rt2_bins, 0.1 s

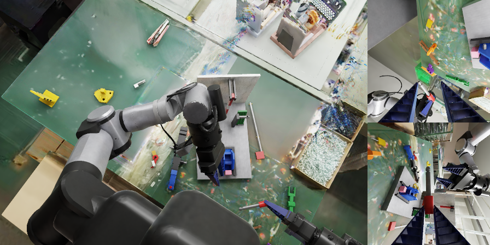R 265 -186 186, 3 97 -24, 5 24 97, 17. L 253 -21 194, -43 -54 -72, 83 7 -55, 43. Camera 118 25 1130, 24 15 -96, 53 -85 0

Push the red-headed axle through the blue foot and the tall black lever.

0 128 124 128 129 130 125 255 127 136 124 129 117 108 137
